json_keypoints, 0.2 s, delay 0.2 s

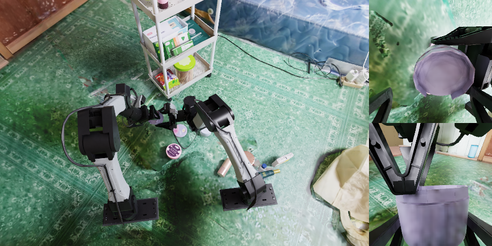R 412 108 159, 3 100 -9, 100 -2 9, 66. L 390 144 193, 12 -48 -87, -2 -87 48, 97. Camera -114 14 1070, 47 -3 -88, -11 -99 -2
{"right": {"points": [409.0, -11.9, 170.7, 369.1, 108.3, 155.5, 454.8, 106.9, 163.2]}, "left": {"points": [375.9, 202.4, 297.6, 389.2, 93.1, 221.9, 391.5, 195.8, 165.1]}}

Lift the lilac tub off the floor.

{"right": {"points": [426.4, -59.8, 176.4, 418.1, 61.3, 163.0, 462.9, 56.3, 167.0]}, "left": {"points": [374.8, 214.2, 320.4, 387.8, 105.1, 244.0, 389.3, 208.9, 187.5]}}
